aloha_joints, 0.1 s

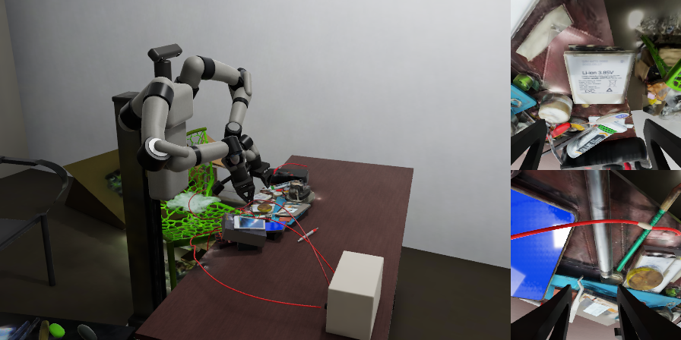R joints -38 50 -61 -131 -78 -52 -59, 316 -16 96, 26 19 -95, -56 83 1, 38. L joints -60 60 -101 -133 -41 64 -66, 275 207 71, 9 33 -94, -96 27 0, 80. Camera 930 -1583 823, -33 88 -34, 94 35 0
[-1.042, 1.039, -1.767, -2.320, -0.710, 1.124, -1.157, 0.89, -0.659, 0.872, -1.069, -2.292, -1.369, -0.899, -1.035, 0.42]

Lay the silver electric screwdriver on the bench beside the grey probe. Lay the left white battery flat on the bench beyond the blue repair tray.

[-1.044, 1.037, -1.774, -2.320, -0.713, 1.141, -1.161, 0.90, -0.658, 0.856, -1.088, -2.276, -1.450, -0.923, -0.964, 0.42]
